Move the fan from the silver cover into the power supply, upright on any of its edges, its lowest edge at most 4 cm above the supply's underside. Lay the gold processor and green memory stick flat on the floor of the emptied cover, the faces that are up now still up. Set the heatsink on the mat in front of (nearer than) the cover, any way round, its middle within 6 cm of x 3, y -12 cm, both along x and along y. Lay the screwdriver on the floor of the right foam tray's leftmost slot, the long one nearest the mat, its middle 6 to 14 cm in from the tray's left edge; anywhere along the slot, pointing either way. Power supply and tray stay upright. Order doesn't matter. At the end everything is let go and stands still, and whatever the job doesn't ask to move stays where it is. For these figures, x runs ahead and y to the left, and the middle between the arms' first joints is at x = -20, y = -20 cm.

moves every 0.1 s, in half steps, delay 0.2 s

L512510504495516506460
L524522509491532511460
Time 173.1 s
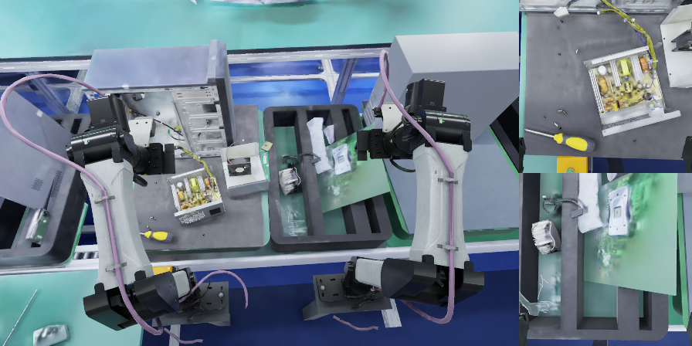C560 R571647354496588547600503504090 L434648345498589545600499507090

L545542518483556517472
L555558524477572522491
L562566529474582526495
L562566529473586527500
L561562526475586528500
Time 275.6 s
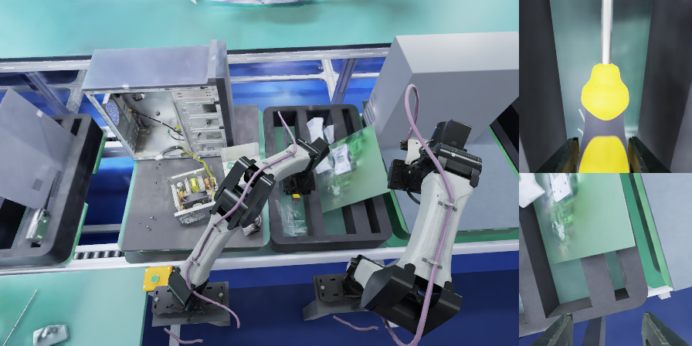C560 R589662340508591540598501479038 L530723359500600500600500505028

L497590497500502500490
L502568501
L503550503
L502536501
L502530501501500498490
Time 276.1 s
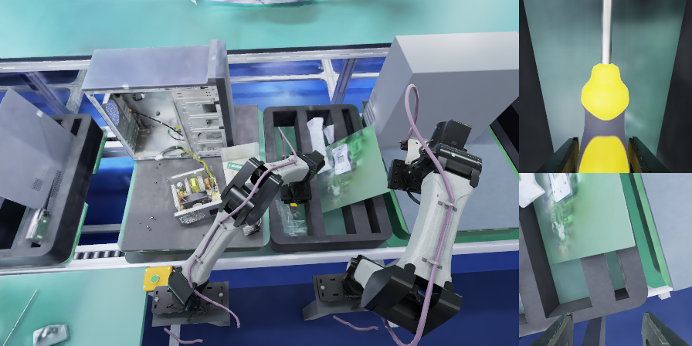C560 R589662340508591540598501479039 L529739358498600498600502504028

L498526499
L497520497
L498512499500500500514
L499506502501500498512
L500504503501500498509
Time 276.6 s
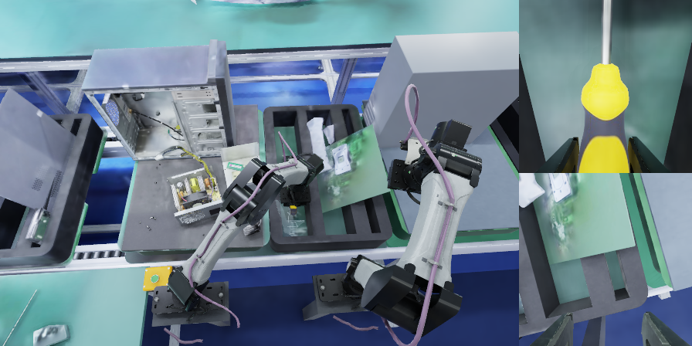C560 R589662340508591540598501479039 L529743358498600498600502504029

L499506502
L500504500
L498504499
L495504496
L495504496
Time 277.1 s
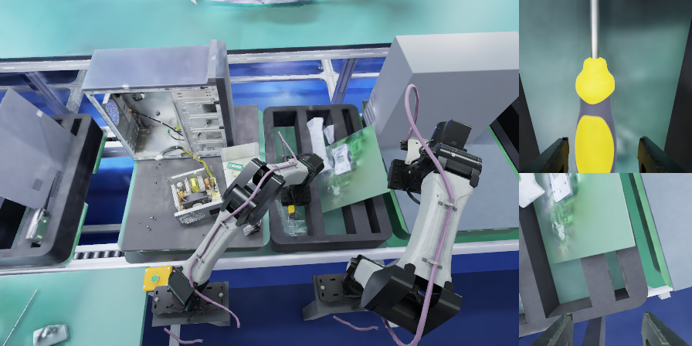C560 R589662340508591540598501479039 L530743358499600499600501504039

L497502497
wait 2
L494476495497498503500
L490452490495500503500
L490422490495500503500
L495390496
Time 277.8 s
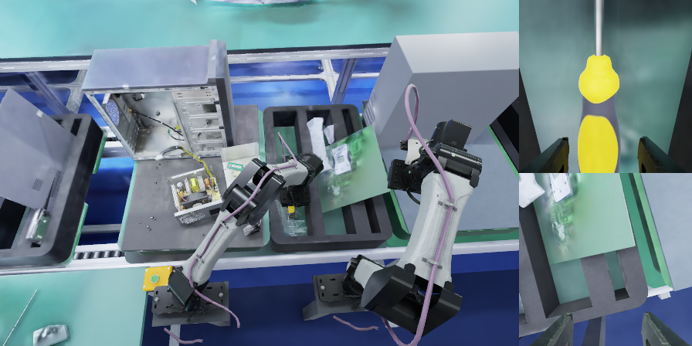C560 R589662340508591540598501479039 L529744357498600498600502504039

L507362508504500498500
L510348516508500496500
L504352521515500497500
L490360522518498499500
L465358518527498504500
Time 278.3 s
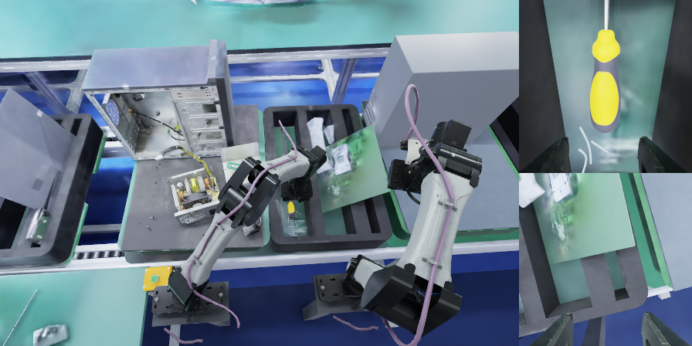C560 R589662340508591540598501479039 L529729357498600497600502503039

L447348522537498504500
L434338521545498505500
L427336524547498505500
L425344530549496506500
L421354529548496508500
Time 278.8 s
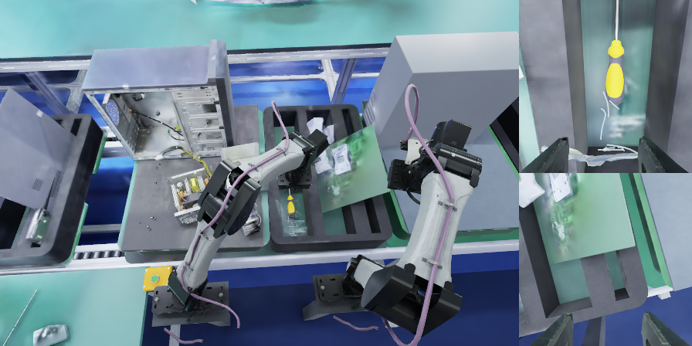C560 R589662340508591540598501479039 L524704359499599513600501503039

L425362527545494508500
L427366524543496507500
L441390519535496505500
L449414516529496505500
L464446512519496505500
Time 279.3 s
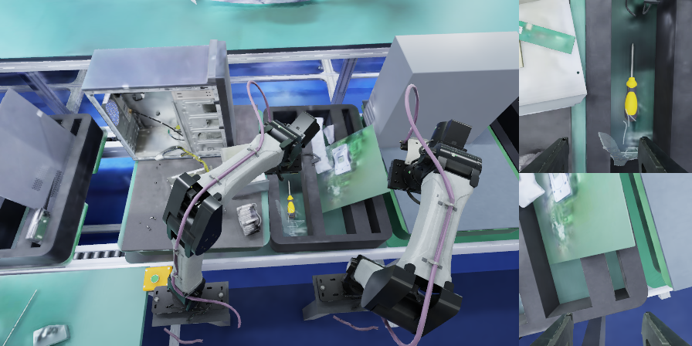C560 R589662340508591540598501479039 L513679362499593538600499505039

L475466508513496506500
L479476507510496503500
L482476506509496502500
L485476506509498502500
L484474507510498500500
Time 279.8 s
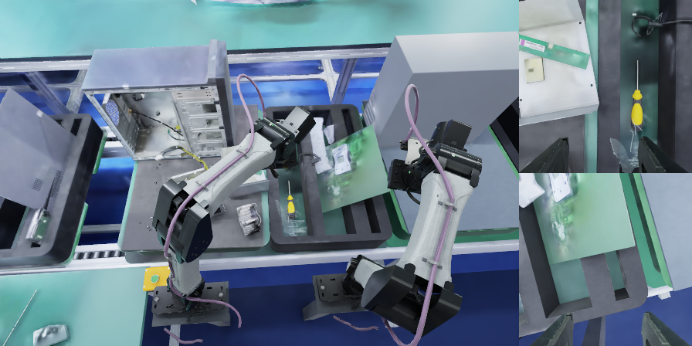C560 R589662340508591540598501479039 L510673363497590543600500505039

L487474507510498500500
L491480505507498501500
L497490503
hold
hold
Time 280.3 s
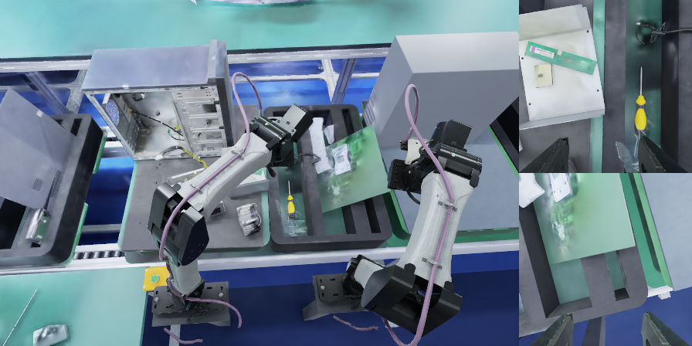C560 R589662340508591540598501479039 L508670364496588547600501506039

L504502501
L504502501
L504502501
L504502501
L504502501
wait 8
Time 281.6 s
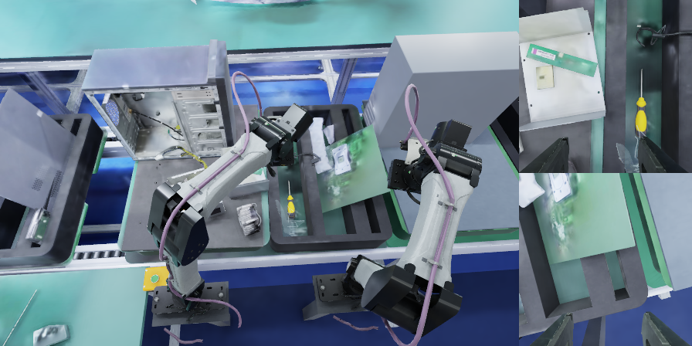C560 R589662340508591540598501479039 L508669364496588547600501506039

hold
hold
hold
hold
hold
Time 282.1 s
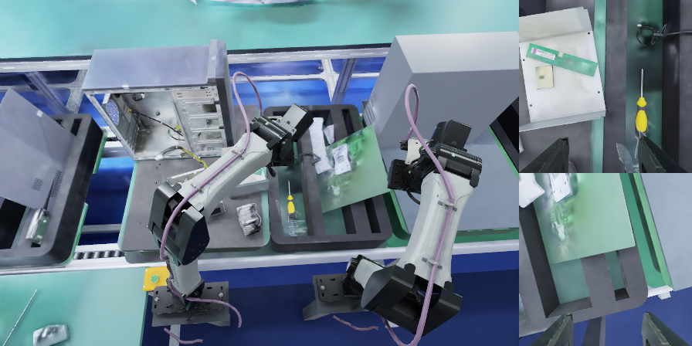C560 R589662340508591540598501479039 L508670364496588547600501506039

done
